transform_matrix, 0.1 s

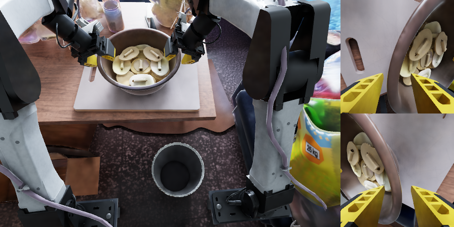R 456 -68 521, 8 42 -91, 5 -91 -41, 51. L 460 173 522, 8 -43 -90, -4 -90 43, 52. Camera 15 3 983, 45 -7 -89, -8 -100 4
right matrix: 0.996 0.046 0.078 0.456 0.010 -0.909 0.417 -0.068 0.090 -0.414 -0.906 0.521; gripper: 0.051
left matrix: 0.996 -0.041 0.085 0.460 0.000 -0.904 -0.428 0.173 0.094 0.426 -0.900 0.522; gripper: 0.052

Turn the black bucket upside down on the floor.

right matrix: 0.995 0.046 0.087 0.456 0.006 -0.908 0.418 -0.068 0.098 -0.415 -0.904 0.525; gripper: 0.052
left matrix: 0.995 -0.038 0.088 0.460 0.003 -0.905 -0.426 0.174 0.096 0.424 -0.900 0.524
